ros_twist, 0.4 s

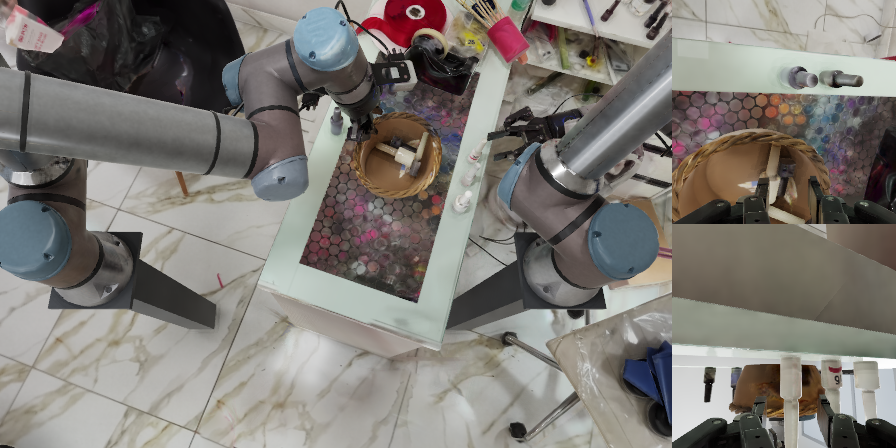R 264 -361 50, -16 96 -22, -99 -17 1, 45. L 264 -88 154, 19 -31 -93, 92 -27 28, 34. Camera -206 -8 897, 33 -1 -95, 0 -100 1

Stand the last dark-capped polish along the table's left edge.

right_twist: {linear: {x: 0.009, y: -0.052, z: 0.035}, angular: {x: 0.00, y: 0.00, z: 0.00}}
right_gripper: {position: 0.045}
left_twist: {linear: {x: -0.022, y: -0.081, z: -0.080}, angular: {x: 0.45, y: 0.03, z: -0.16}}
left_gripper: {position: 0.034}
